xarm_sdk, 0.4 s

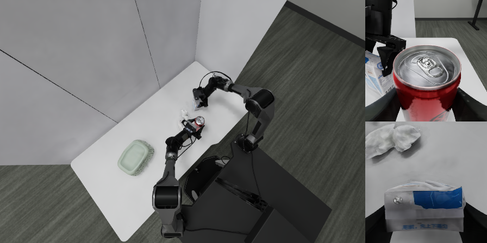R 402 -276 76, 18 32 -93, 88 -48 0, 64. L 281 -153 140, 0 -93 -36, -100 0 0, 57. Camera 188 69 875, 22 -21 -95, -68 -73 0
right.set_servo_cartesian([402.4, -275.9, 75.9, 179.8, -21.5, 61.4])
right.set_gripper_position(542)
left.set_servo_cartesian([281.4, -153.2, 140.0, 179.5, -68.7, -89.6])
left.set_gripper_position(483)

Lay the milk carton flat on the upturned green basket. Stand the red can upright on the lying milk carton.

right.set_servo_cartesian([401.2, -266.9, 109.5, 177.4, -20.8, 66.1])
right.set_gripper_position(452)
left.set_servo_cartesian([310.4, -81.5, 204.6, 182.0, -70.5, -83.8])
left.set_gripper_position(392)
